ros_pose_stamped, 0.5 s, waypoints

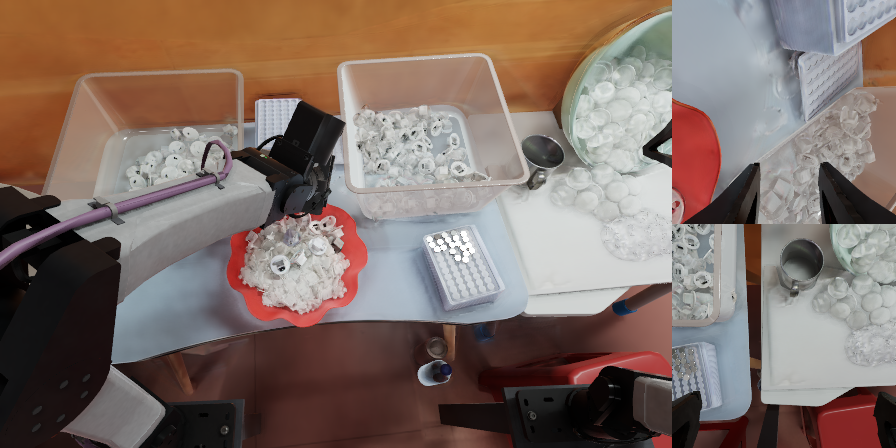R 274 -353 314, 47 0 -88, 2 -100 1, 90. L 383 84 108, 60 -18 -78, 76 -20 62, 30. Camera 23 78 652, 44 -4 -90, -4 -100 2
right_pose: {position: {x: 0.2744, y: -0.3529, z: 0.3139}, orientation: {x: 0.970, y: 0.012, z: 0.242, w: 0.004}}
right_gripper: {position: 0.0895}
left_pose: {position: {x: 0.3830, y: 0.0838, z: 0.1083}, orientation: {x: 0.749, y: 0.575, z: 0.193, w: 0.266}}
left_gripper: {position: 0.0302}

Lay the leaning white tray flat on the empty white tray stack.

right_pose: {position: {x: 0.2743, y: -0.3527, z: 0.3139}, orientation: {x: 0.970, y: 0.012, z: 0.242, w: 0.004}}
right_gripper: {position: 0.0896}
left_pose: {position: {x: 0.4703, y: 0.0762, z: 0.0933}, orientation: {x: 0.671, y: 0.586, z: 0.264, w: 0.370}}
left_gripper: {position: 0.0290}
